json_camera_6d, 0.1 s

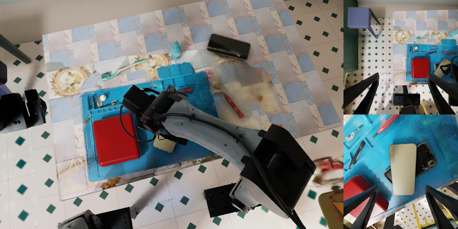R -15 39 747, 4 15 99, 93 35 -9, 98. L -324 -8 523, -9 -14 99, 97 -22 6, 98. Camera 798, 0 -31 -95
{"right": {"position": [-0.015, 0.039, 0.747], "rotation": [0.364, -0.923, 0.129, 0.931, 0.354, -0.090], "gripper": 0.098}, "left": {"position": [-0.324, -0.008, 0.523], "rotation": [-0.205, -0.966, -0.155, 0.974, -0.217, 0.063], "gripper": 0.098}}

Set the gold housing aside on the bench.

{"right": {"position": [-0.011, 0.045, 0.749], "rotation": [0.359, -0.923, 0.137, 0.931, 0.344, -0.120], "gripper": 0.098}, "left": {"position": [-0.324, -0.008, 0.523], "rotation": [-0.205, -0.966, -0.155, 0.974, -0.217, 0.063], "gripper": 0.098}}
